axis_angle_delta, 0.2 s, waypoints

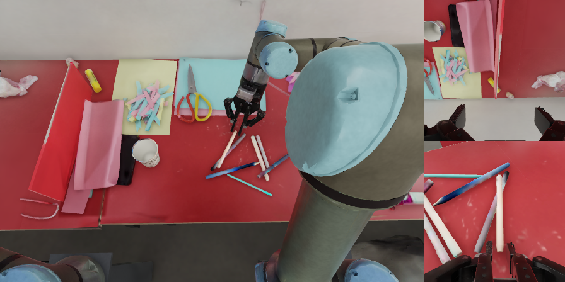R 439 -114 16, -50 25 -83, 44 90 0, 20. L 372 380 406, 45 1 -89, 1 100 1, 87. Camera 70 -22 754, 41 -1 -91, -2 -100 1

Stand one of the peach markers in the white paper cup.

right position: -0.9 0.5 0.1; rotation: 0.03 -0.88 0.47 0.2; gripper: 2.0
